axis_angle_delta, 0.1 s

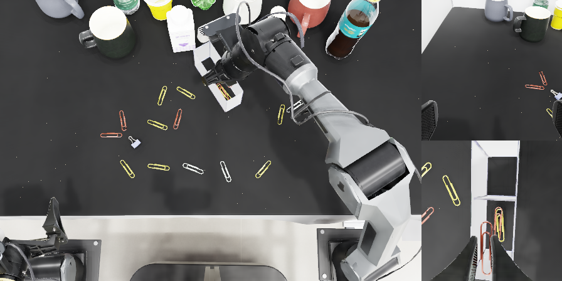R 387 -44 108, 13 27 -95, 50 -85 -17, 9. L 108 314 202, 86 6 -51, 9 -100 3, 99. Camera 54 -5 893, 24 -1 -97, -3 -100 0

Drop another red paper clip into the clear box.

right position: 0.2 -0.1 -1.0; rotation: 0.08 1.00 -0.02 0.6; gripper: 0.4
left position: 0.0 0.0 0.0
